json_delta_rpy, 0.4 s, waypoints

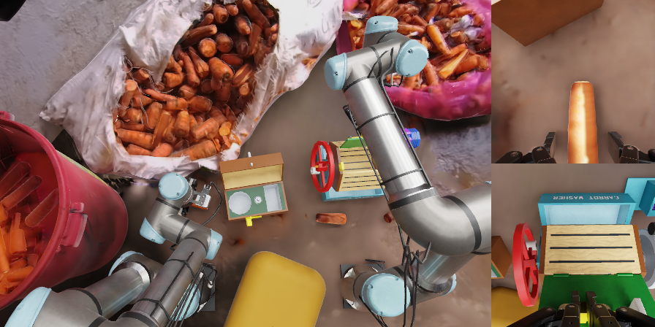R 477 -254 268, -64 -4 -77, 6 -100 1, 11. L 305 298 16, 0 0 -100, -95 32 0, 63. Camera 136 112 1256, 24 -1 -97, -2 -100 1

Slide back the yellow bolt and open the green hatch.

{"right": {"position": {"x": 14.8, "y": 1.1, "z": -6.9}, "rotation": {"roll": -0.3, "pitch": 12.2, "yaw": 0.0}, "grip": 0.00}, "left": {"position": {"x": -0.1, "y": 0.0, "z": 0.0}, "grip": 0.71}}
